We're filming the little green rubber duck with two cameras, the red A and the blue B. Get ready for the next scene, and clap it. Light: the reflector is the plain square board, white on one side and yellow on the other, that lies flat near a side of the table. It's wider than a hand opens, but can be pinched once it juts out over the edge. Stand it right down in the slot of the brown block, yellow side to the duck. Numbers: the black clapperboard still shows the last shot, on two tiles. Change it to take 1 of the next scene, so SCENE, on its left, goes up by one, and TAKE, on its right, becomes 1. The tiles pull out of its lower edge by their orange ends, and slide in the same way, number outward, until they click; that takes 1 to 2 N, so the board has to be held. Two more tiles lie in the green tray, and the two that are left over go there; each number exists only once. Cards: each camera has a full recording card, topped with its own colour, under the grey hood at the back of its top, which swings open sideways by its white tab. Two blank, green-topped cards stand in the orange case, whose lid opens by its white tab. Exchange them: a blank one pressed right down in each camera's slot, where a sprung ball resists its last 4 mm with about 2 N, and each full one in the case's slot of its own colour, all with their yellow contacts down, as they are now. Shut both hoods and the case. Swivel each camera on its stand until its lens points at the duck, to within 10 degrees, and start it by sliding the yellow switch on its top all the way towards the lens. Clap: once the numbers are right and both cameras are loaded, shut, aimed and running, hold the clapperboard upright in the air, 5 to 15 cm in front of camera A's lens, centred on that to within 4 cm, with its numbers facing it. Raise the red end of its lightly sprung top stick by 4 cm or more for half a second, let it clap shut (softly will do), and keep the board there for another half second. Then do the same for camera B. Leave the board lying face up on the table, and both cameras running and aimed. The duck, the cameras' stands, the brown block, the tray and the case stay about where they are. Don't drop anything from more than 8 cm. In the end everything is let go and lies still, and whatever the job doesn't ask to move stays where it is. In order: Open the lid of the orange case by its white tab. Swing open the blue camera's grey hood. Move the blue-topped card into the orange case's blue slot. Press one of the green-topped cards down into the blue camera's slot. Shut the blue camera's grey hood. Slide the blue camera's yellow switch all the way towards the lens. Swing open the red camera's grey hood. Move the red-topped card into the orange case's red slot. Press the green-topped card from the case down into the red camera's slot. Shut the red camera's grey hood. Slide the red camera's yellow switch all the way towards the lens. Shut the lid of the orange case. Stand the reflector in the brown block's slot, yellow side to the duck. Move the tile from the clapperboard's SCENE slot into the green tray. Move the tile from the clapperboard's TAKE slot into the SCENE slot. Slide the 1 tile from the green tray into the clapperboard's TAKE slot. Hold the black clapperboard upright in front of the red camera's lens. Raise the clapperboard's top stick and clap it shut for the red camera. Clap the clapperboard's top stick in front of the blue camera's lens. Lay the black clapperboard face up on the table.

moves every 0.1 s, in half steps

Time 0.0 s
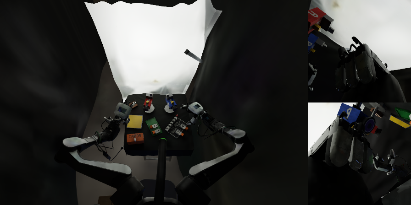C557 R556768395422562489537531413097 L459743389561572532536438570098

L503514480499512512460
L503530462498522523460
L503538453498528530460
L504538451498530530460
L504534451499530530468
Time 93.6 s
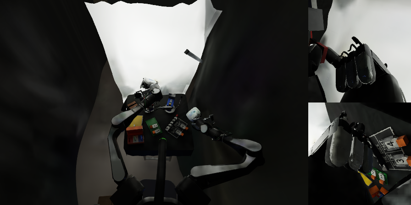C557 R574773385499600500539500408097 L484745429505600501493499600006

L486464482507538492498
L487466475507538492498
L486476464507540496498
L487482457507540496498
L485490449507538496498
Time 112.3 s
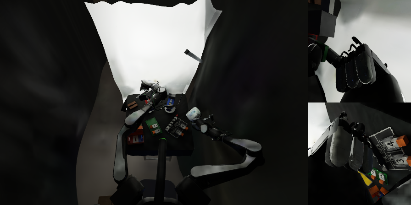C557 R574773385499600500539500408097 L484754431501600501466499594006

hold
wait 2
L500506500
L500512500
L500512500
L500512500
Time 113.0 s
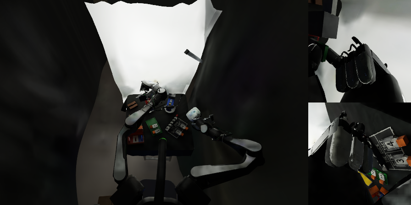C557 R574773385499600500539500408097 L484755431500600501466499594006

L500512500
L500510500
L500512500
L500514500
L500514500
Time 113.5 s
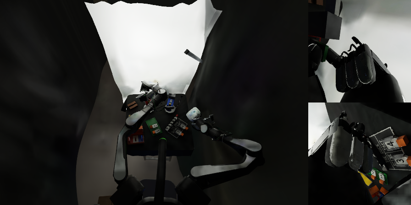C557 R574773385499600500539500408097 L484757431500600501466499594006

L500518500
L499524498
L497522499
L499520498
L502516499
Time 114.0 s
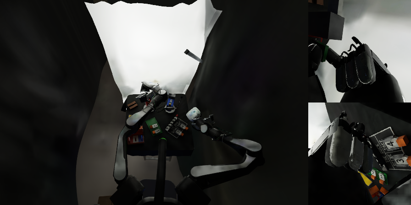C557 R574773385499600500539500408097 L484758431499600502466498594006

L499516498
L499516498
L501516497
L501514497
L499514498
L499514498
L500500500500500500499
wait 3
L499504498
L499508498
L498510496
L498512496
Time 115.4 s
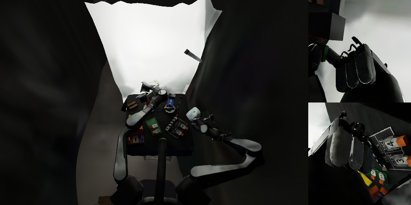C557 R574773385499600500539500408097 L484758431499600503466497594006

L498512496
L498510496
L498508496
L498508496
L498508496
L496508497
L498508496
L498508496
L496506497497500499523
L498506496497500499523
L496506497497498499517
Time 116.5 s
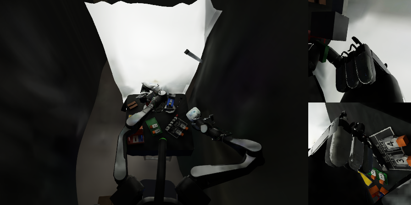C557 R574773385499600500539500408097 L484760431500600502467498594014

L496498500501498502511
L501500497500498500508
L500500496500500500507
L500500496500500500506
L498500496498498501506
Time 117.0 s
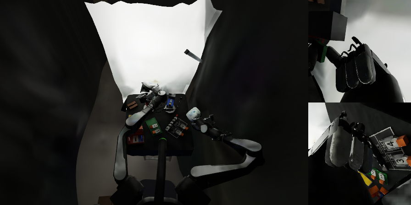C557 R574773385499600500539500408097 L484760432500600503467497594018

L499476498498498501506
L499452498500498500506
L485420497502500499505
L472396498504502500505
L449404497506502499505
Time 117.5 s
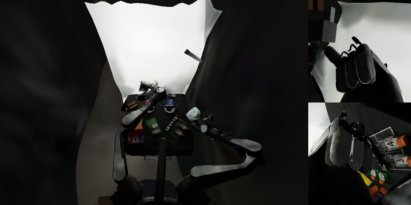C557 R574773385499600500539500408097 L482752428500600498466502594019

L440434492506500499505
L440458492
L452482493
L466494499506502499500
L474498502506504499500
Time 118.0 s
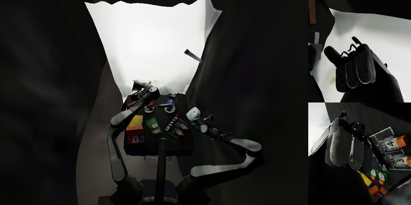C557 R574773385499600500539500408097 L470746424501600498465502594019

L479498504504504500500
L482494505
L486492507505502502500
L488492508507504501500
L490494507507504501500
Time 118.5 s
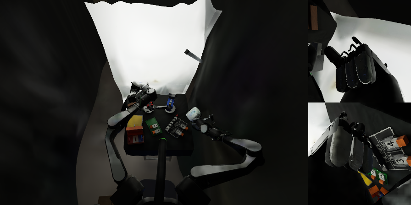C557 R574773385499600500539500408097 L467749422501600497465503594019

L488492506507504501500
L491488509505502502500
L496484511505502502500
L501482511506502499500
L501484511506504499500
L502482513507504501500
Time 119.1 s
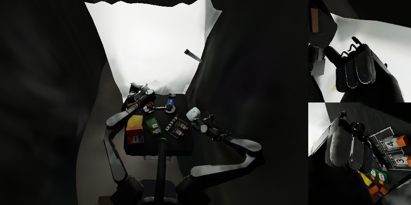C557 R574773385499600500539500408097 L465750422501600497465503594019

L500482513507502501500
L502486508
L503492505
L502494504
L501496502
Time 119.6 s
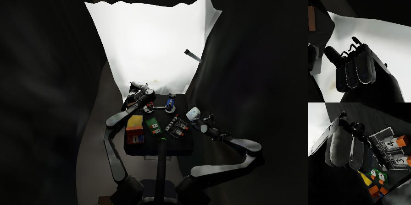C557 R574773385499600500539500408097 L465749423501600499466501594019

hold
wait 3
L504510503500502500505
L505518504501502502505
L503522505501502502505
L501520502499502503505
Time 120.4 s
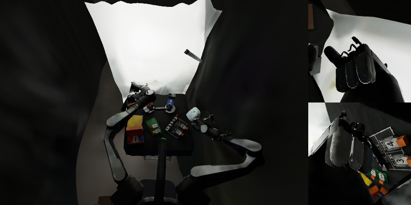C557 R574773385499600500539500408097 L466750424500600501467499594020

L503518501498502501505
L502518499498500501505
L500520500498500501505
L500520500
L500514500
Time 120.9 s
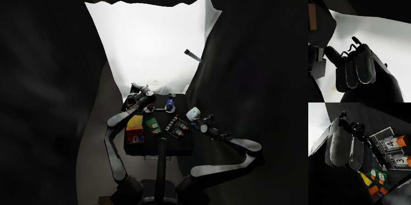C557 R574773385499600500539500408097 L466754424500600501467500594020

L502510499
L502506499
L499504498
L499504498
L499504498
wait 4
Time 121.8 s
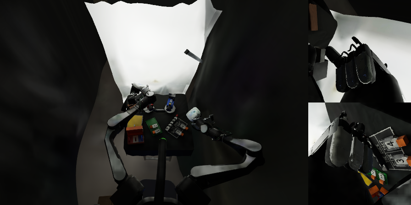C557 R574773385499600500539500408097 L466755424500600500467500594020

L500500500500500500485
L500500500500500500485
L500500500500500500491
hold
hold
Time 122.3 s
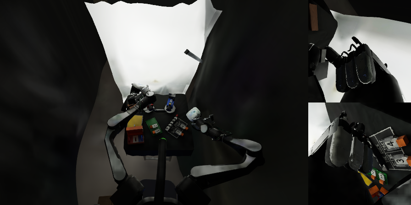C557 R574773385499600500539500408097 L466755424500600500467500594012

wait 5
L512484505
L526468511502498499500
L541464515
L552460518
L556472518
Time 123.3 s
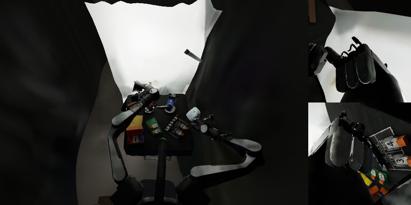C557 R574773385499600500539500408097 L472749426500600500466500594008

L559482519
L556494518
L551500517
L540502513
L524500508
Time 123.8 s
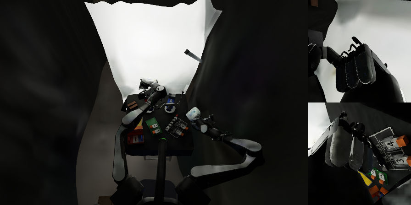C557 R574773385499600500539500408097 L482748430501600500466500594008

L517502507
L514504506
L516504505
L518508504
L516508505
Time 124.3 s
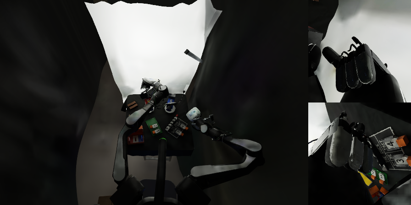C557 R574773385499600500539500408097 L486749431500600501466499594008

L516508505
L517508507
L515506503
L514506502
L510506502
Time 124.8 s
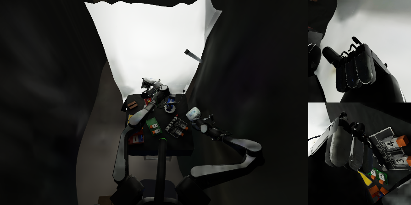C557 R574773385499600500539500408097 L486749432499600501465498594008

L510506502
L512506501
L512506501
L509504500
L507504501
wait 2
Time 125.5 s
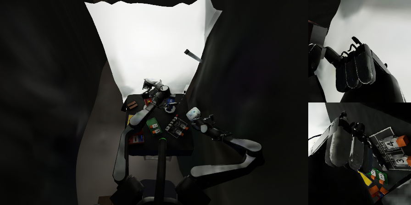C557 R574773385499600500539500408097 L489751432501600500467500594008

L494494501
L491494500
L492496502
L494496501
L496498500
L496498500
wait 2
L497500499500500500519
L498500501500500500519
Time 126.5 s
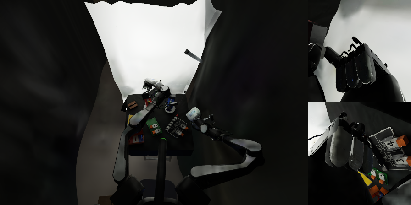C557 R574773385499600500539500408097 L488751432500600501467499594012

L496500500500500500514
L504502498500500500510
L504502498500500500507
L504502498500500500506
L504500498499502498505
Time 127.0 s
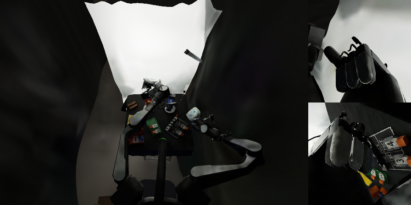C557 R574773385499600500539500408097 L488750432500600501467499594019

L502500499500500500505
L502472499500502500505
L500444500500506500505
L502448499506520499505
L500466500511532499505
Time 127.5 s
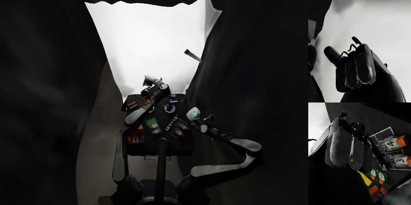C557 R574773385499600500539500408097 L490742432500600504476496597019

L491492496510538502500
L486506494510538502500
L486508494513540503500
L487504493514540502500
L488506490514538502500
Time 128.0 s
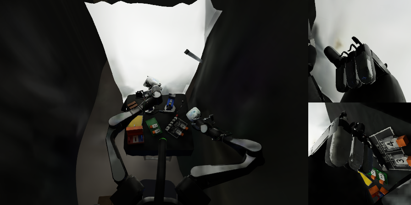C557 R574773385499600500539500408097 L490742430502599514508486599019

L488506490515538503500
L487508488515538503500
L489508488513540504500
L488506486513540507500
L488506486513538507500
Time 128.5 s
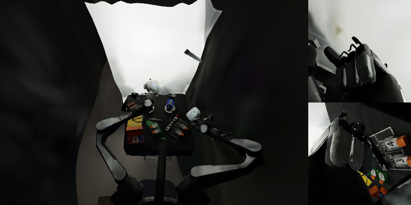C557 R574773385499600500539500408097 L489744428506597524540475588019

L490508485512538510500
L490508485509540513500
L490508485505540515500
L492508484504540516500
L491508482502538517500
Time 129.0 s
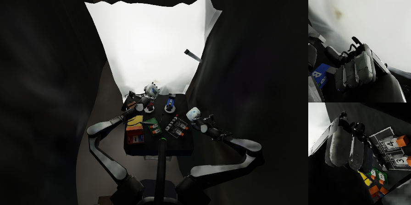C557 R574773385499600500539500408097 L489745424506596528569476568019

L491510482501538520500
L492510484499536521500
L490510485499536525500
L493506490499522516500
L495504491496518513500
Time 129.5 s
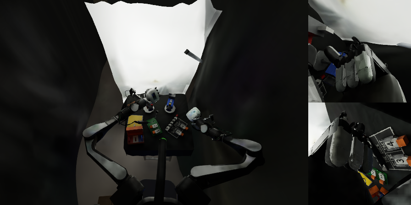C557 R574773385499600500539500408097 L489748420498597526587489548019

L497502490495522516500
L495500494498520519500
L494502492497518520500
L495504491494520523500
L496502493495518521500
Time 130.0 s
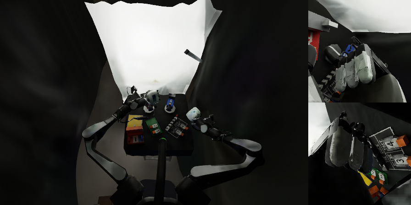C557 R574773385499600500539500408097 L488749418486597522594505533019

L499500498498510510500
hold
hold
hold
hold
L506514499500502500507
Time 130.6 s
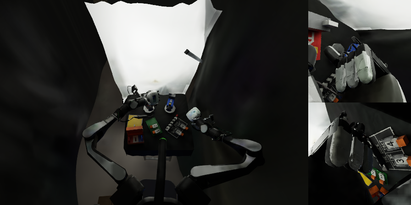C557 R574773385499600500539500408097 L488749418484596523595508530020

L509526500500502500507
L508524498497502499506
L503524496497500499506
L502522499497500499505
L499524498497500499505
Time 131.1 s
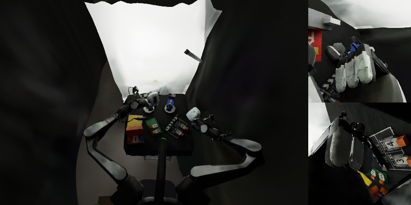C557 R574773385499600500539500408097 L489754418485596523595508529022

L499518498498500501505
L501516497498498501505
L500514500500498500505
L500518500
L499520498
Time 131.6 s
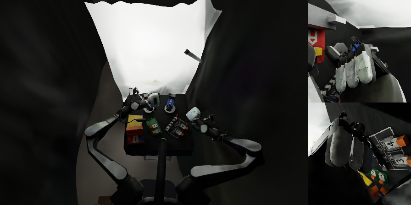C557 R574773385499600500539500408097 L489757418485596523595508529022

L499514498
L499508498
hold
hold
hold
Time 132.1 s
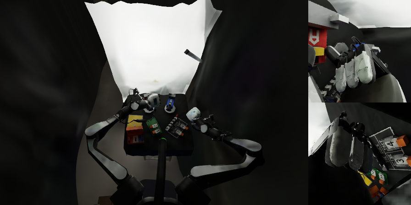C557 R574773385499600500539500408097 L489758418485596522595508529022

L498502501500500500487
L500502500500500500487
L500502500500500500492
hold
hold
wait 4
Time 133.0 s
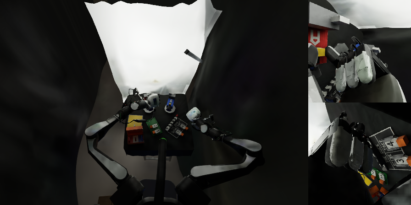C557 R574773385499600500539500408097 L489758418485596523595508529016

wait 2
L503502492
L506502486500498500500
L505502484500496500500
L505500484501496502500
L504500487
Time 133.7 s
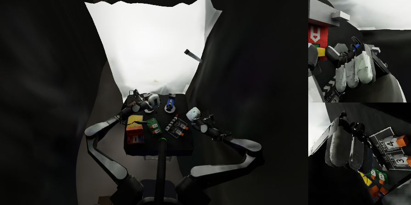C557 R574773385499600500539500408097 L490758416484596523594508533016

L504500487
L505500484500500500500
L504500487
L502500490
L502500495
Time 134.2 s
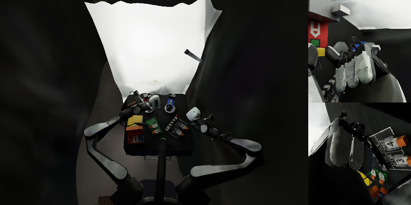C557 R574773385499600500539500408097 L490758415484596523594508534016

L502500495
L502500495
L502500495
hold
hold
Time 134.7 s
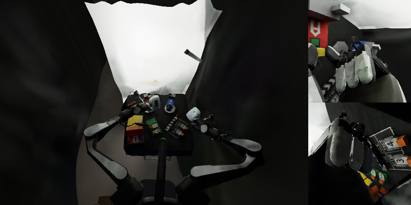C557 R574773385499600500539500408097 L490758414484596523594508533016

hold
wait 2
L500500500498498501518
L500500500498498501518
L499500503501502502512
L498496505504500500509
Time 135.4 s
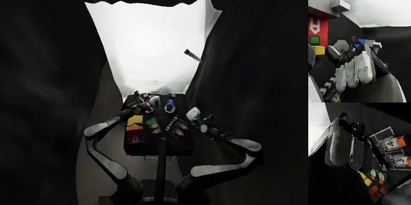C557 R574773385499600500539500408097 L491758413483596523594509532023

L497500504499496498507
L496500505500498500506
L497498504503500501505
L500498500500500500505
L498472501500500500505
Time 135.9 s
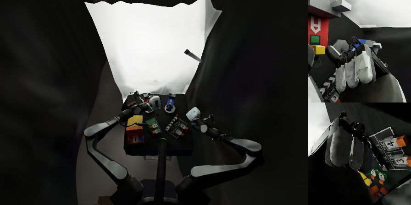C557 R574773385499600500539500408097 L491759413484597520594509533025

L499442503502500499505
L490440494495502498500
L476458483485504497500
L463498463470504493500
L456524453461504489500
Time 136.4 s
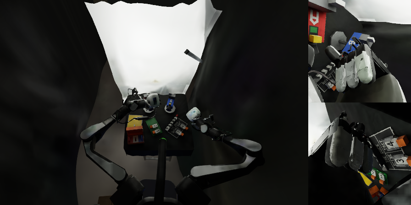C557 R574773385499600500539500408097 L488751408489599508595509529025

L451534453458504488500
L451536453457502486500
L452536450458504488500
L454536449458504488500
L455534451458504488500
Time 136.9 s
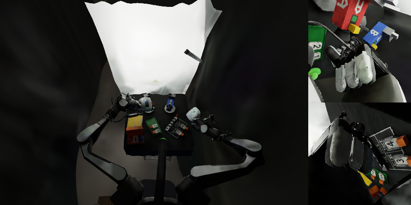C557 R574773385499600500539500408097 L478759396498596474597508521025

L454534454458504488500
L456534453460504487500
L456534453460504487500
L474520471473502491500
L478518475478502493500
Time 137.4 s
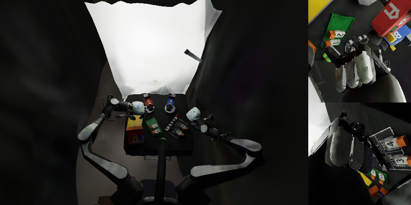C557 R574773385499600500539500408097 L468767386505584447598505517025

L482518473476504492500
L479522468473506491500
L485514483487502496500
L491510487488502495500
L491510487488502495500
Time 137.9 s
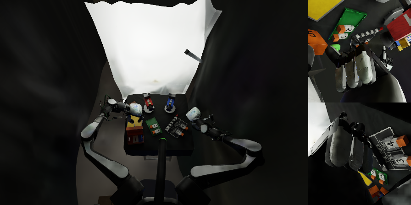C557 R574773385499600500539500408097 L466770382508576435599502514025

L488512486487502496500
L489510488489502496500
L492508488489502496500
L495506489490502498500
L493508490492502497500
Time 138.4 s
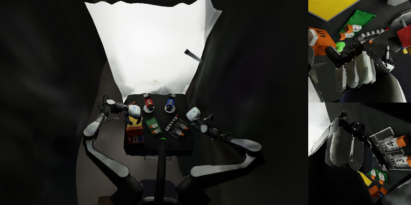C557 R574773385499600500539500408097 L463772379508569428599501512025

L495506489492502497500
L496504493
hold
hold
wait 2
L499512498501498497500
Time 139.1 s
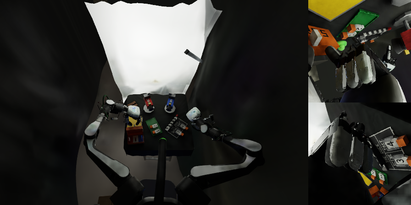C557 R574773385499600500539500408097 L462773378509567426599500512025

L499522498
L498526496
L500518500
L502518499
L502524499
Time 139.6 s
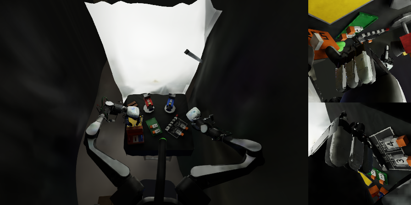C557 R574773385499600500539500408097 L462776378513567427599497514025

L501526497
L501530493
L502530490
L503526487498504505500
L503522485496504506500
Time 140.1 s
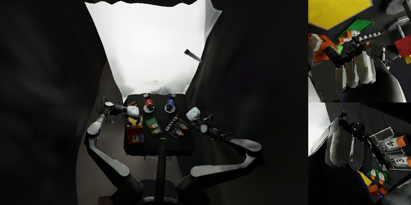C557 R574773385499600500539500408097 L461778380515568429598496517025

L503520483496506505500
L502516481496508505500
L503516480496508505500
L503516480496508505500
L503516480496508505500
L503516480496508505500
L503516480496508505480
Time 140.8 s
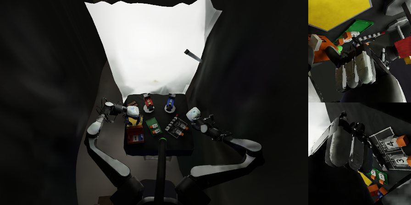C557 R574773385499600500539500408097 L461778381515569429598497518024

L503516480496508505480
L503516480495508503487
L512510483496506500500
L509508487496506500500
L509508487496506502500
